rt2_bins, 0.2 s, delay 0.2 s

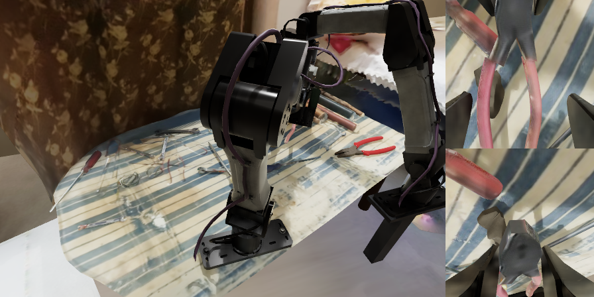R 347 -56 104, -4 3 -100, -64 -76 0, 32. L 277 -3 116, 63 -53 -57, -64 -76 0, 75. Camera -286 367 523, 75 -22 -63, -28 -96 0

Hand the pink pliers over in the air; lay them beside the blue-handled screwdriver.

0 128 128 128 128 128 128 255 131 143 136 137 134 126 34
